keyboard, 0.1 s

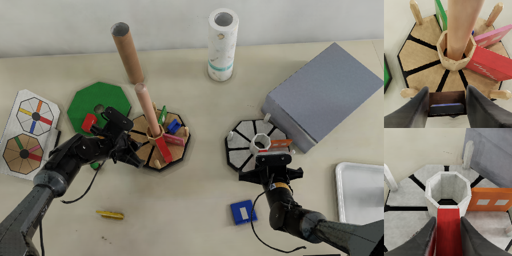R 189 793 243, -2 61 80, 100 -2 4, 22. L -174 741 273, 32 84 42, 79 0 -61, 35. Camera 865, -1 92 39, 100 2 0

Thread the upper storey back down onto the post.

R> r5 x22 L> a22 r5 s10 e2 l1 x35
